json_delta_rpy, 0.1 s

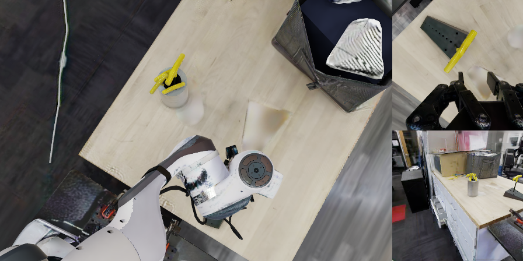R 433 -193 290, 6 7 -100, 65 75 9, 44. Camera 280 -167 1435, 17 11 -98, 52 -86 -1

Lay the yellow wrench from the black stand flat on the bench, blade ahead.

{"arm": {"position": {"x": -2.0, "y": -3.9, "z": -5.7}, "rotation": {"roll": 0.5, "pitch": 1.0, "yaw": -4.1}, "grip": 0.49}}
